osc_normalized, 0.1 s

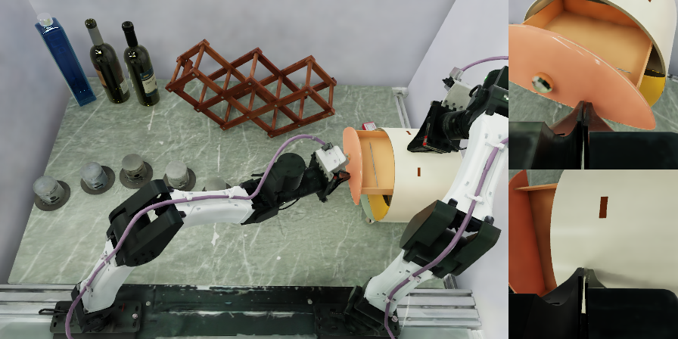R 337 -417 272, 52 23 -82, -7 -95 -32, 0. L 291 -270 204, 39 -92 -4, -92 -39 2, 0. Camera -150 -23 944, 52 -3 -85, 0 -100 4

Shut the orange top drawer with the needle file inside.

[0.000, 0.000, 0.000, 0.000, 0.000, 0.000, 1.00, -0.002, -0.061, -0.003, 0.004, 0.003, 0.002, 1.00]
